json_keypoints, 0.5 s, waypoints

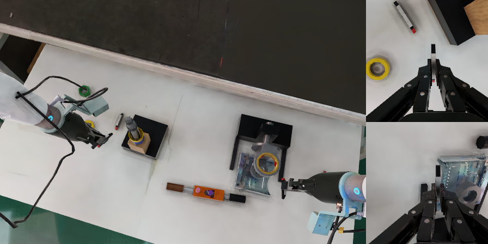R 411 -264 71, 9 30 -95, -3 95 30, 6. L 445 300 64, 13 -24 -96, -60 -79 11, 6. Camera 232 5 931, 34 7 -94, 20 -98 0
{"right": {"points": [400.1, -300.2, 184.4, 411.2, -276.2, 66.7, 410.4, -251.6, 74.4]}, "left": {"points": [428.7, 328.4, 179.8, 436.8, 289.7, 65.8, 452.3, 310.3, 62.9]}}

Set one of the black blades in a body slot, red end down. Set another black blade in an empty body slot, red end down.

{"right": {"points": [355.7, -262.1, 209.1, 353.3, -201.4, 105.1, 360.7, -186.2, 115.8]}, "left": {"points": [376.7, 355.8, 191.1, 408.3, 283.4, 100.2, 420.8, 298.2, 95.0]}}
